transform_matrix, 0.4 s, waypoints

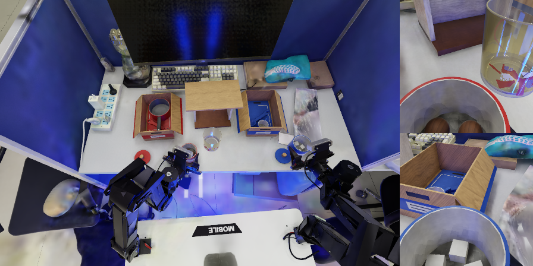R 303 -344 110, 92 24 -31, 26 -97 0, 70. L 341 84 30, 84 -46 -29, -48 -88 0, 70. Camera 36 48 833, 44 -2 -90, -7 -100 -2
right matrix: 0.300 0.256 0.919 0.303 0.076 -0.967 0.244 -0.344 0.951 -0.004 -0.309 0.110; gripper: 0.070
left matrix: 0.259 -0.478 0.840 0.341 -0.141 -0.879 -0.456 0.084 0.956 -0.001 -0.295 0.030; gripper: 0.070

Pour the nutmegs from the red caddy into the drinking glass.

right matrix: 0.300 0.256 0.919 0.303 0.075 -0.967 0.244 -0.344 0.951 -0.004 -0.309 0.109; gripper: 0.056
left matrix: 0.240 -0.572 0.784 0.349 -0.245 -0.817 -0.521 0.082 0.939 -0.067 -0.336 0.077; gripper: 0.056
